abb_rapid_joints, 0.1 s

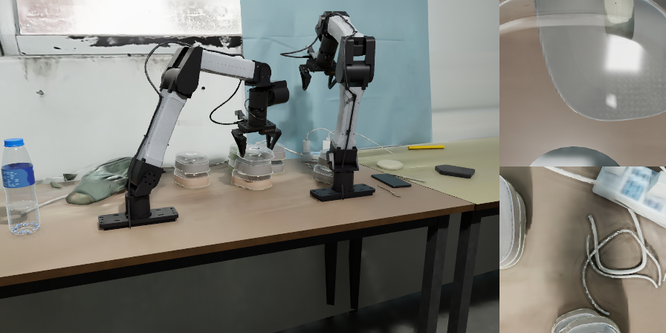R joints -13 76 99 -84 -5 -11, 272 -361 318, 49 -3 -87, -3 -100 2, 98. L joints -75 116 105 -76 -9 -81, 131 -72 135, 17 -2 -99, 10 -99 4, 94. Camera -1132 434 429, 90 -35 -25, -36 -93 0
T_ROB_R: MoveAbsJ [-13.5,75.8,98.5,-83.6,-5.1,-11.0], vmax, fine, tool0;
T_ROB_R: g_MoveTo 98.2;
T_ROB_L: MoveAbsJ [-74.8,116.0,105.5,-75.7,-9.2,-80.5], vmax, fine, tool0;
T_ROB_L: g_MoveTo 93.5;

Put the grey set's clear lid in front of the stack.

T_ROB_L: MoveAbsJ [-79.7,107.2,96.1,-73.2,-9.7,-81.5], vmax, fine, tool0;
T_ROB_L: g_MoveTo 89.0;
